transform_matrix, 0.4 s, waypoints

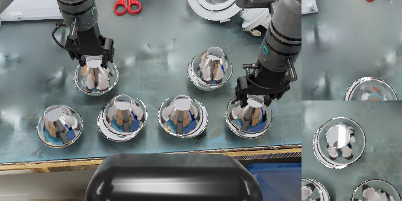R 329 -189 118, 0 0 -100, 5 -100 0, 41. L 421 120 118, 6 -1 -100, -11 -99 0, 42. Camera -8 3 731, 48 0 -88, 0 -100 -1
right matrix: 0.999 0.047 0.000 0.329 0.047 -0.999 -0.003 -0.189 0.000 0.003 -1.000 0.118; gripper: 0.041
left matrix: 0.992 -0.107 0.064 0.421 -0.107 -0.994 -0.006 0.120 0.064 -0.001 -0.998 0.118; gripper: 0.042

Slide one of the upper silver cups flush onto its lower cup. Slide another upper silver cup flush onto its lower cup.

right matrix: 0.999 0.046 0.001 0.323 0.046 -0.999 0.000 -0.188 0.001 0.000 -1.000 0.118; gripper: 0.039
left matrix: 0.992 -0.107 0.063 0.423 -0.106 -0.994 -0.009 0.128 0.064 0.002 -0.998 0.118; gripper: 0.039
